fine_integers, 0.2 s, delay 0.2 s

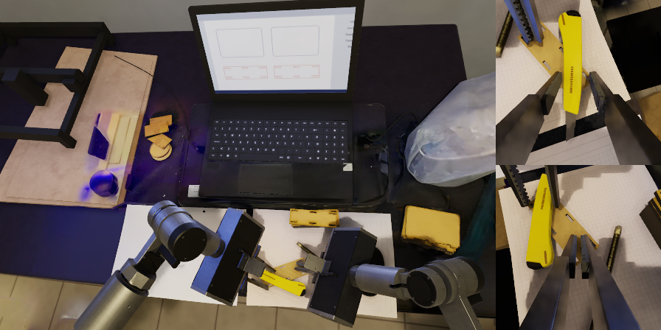R 498 52 18, 14 57 -81, 97 -25 0, 5. L 466 120 19, -13 -45 -88, -96 27 0, 32. Camera 378 28 809, 39 20 -90, 14 -98 -15
49768,5193,1807,-21084,-16395,-6839,506,46642,12034,1865,16443,-21695,4066,3197

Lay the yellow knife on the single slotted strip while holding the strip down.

49737,5173,2238,-21132,-16476,-6769,447,46639,12051,3537,16985,-21430,4140,3229
